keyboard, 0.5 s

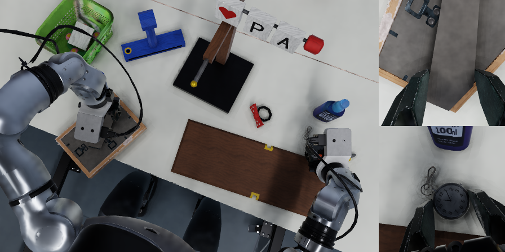R 297 821 114, 0 77 64, 100 0 0, 40. L -190 790 180, -4 99 -12, -97 -1 23, 44. Camera 833, 0 98 19, 100 0 0

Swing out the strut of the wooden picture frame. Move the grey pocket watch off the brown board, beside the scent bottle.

R> x11 L> a22 w4 i1 q20 x10
